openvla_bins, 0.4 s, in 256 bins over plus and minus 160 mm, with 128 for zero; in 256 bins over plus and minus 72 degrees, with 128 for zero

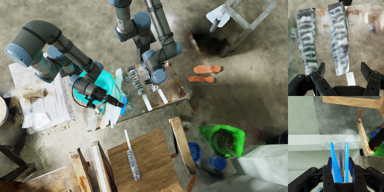R -122 55 1127, 89 46 -2, -8 21 97, 36. L 66 -106 1398, -8 0 100, 96 -28 7, 77. Camera 1427, 0 -25 -97

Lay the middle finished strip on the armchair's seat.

128 128 128 128 128 128 104 126 126 148 128 128 126 224
